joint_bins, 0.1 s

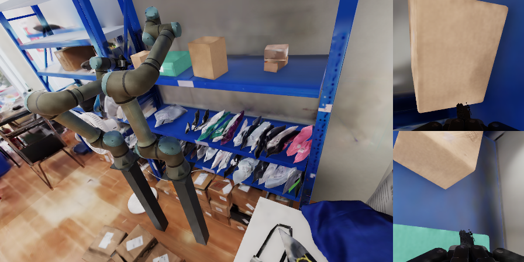R joints 93 -92 73 -108 -72 101, 573 42 138, 55 35 -76, 83 -12 54, 0. L joints 87 -113 120 -166 -86 -90, 515 333 68, 93 2 -38, -38 2 -93, 0. Camera -687 -790 470, 70 40 -59, 36 -91 -19

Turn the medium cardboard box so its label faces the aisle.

129 131 123 132 128 130 0 128 129 128 127 132 128 0
